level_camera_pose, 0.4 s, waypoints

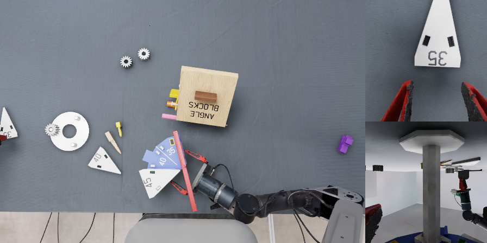R -19 904 -42, -81 35 48, -51 0 -86, 98. L -625 924 46, -4 99 17, 97 0 22, 48. Camera 995, -1 99 11, 100 1 0
R495726239419535548449500414098 L344731262496599517597500522048

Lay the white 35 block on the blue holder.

R495725240419534548449500414098 L344731261496599517598500522048
